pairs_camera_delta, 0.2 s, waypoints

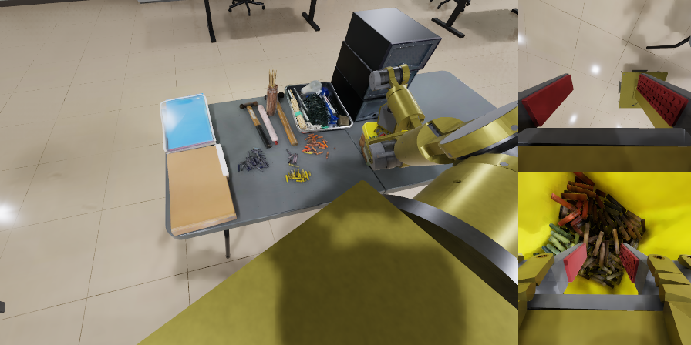R 566 -126 1012, 26 57 78, 42 66 -63, 49. L -597 319 475, 0 59 81, 81 -47 34, 83. Base. Head -35 54. Camera 824, 0 -58 -81

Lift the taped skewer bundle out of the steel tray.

R: position x=+0 y=-6 z=-2 rotation rx=+1.0 ry=+1.0 rz=+2.0 grip=+1 | L: position x=+0 y=+0 z=+0 | base forward=+0 left=+0 turn_left=+0.0 | head pan=+0.1 tilt=-0.1
